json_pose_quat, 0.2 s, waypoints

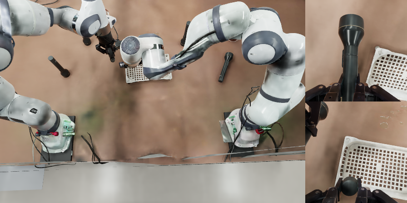R 293 87 165, 29 8 -95, 25 -97 -1, 28. L 380 211 147, -16 -5 -99, 28 -96 0, 22. Camera -232 -19 1112, 31 0 -95, -3 -100 -1
{"right": {"position": [0.293, 0.087, 0.165], "rotation": [0.023, -0.981, -0.121, -0.151], "gripper": 0.028}, "left": {"position": [0.380, 0.211, 0.147], "rotation": [0.014, 0.986, 0.140, -0.085], "gripper": 0.022}}

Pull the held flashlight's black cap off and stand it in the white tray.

{"right": {"position": [0.289, 0.048, 0.134], "rotation": [0.009, -0.992, -0.093, -0.084], "gripper": 0.000}, "left": {"position": [0.396, 0.204, 0.129], "rotation": [0.000, 0.995, 0.098, -0.004], "gripper": 0.000}}
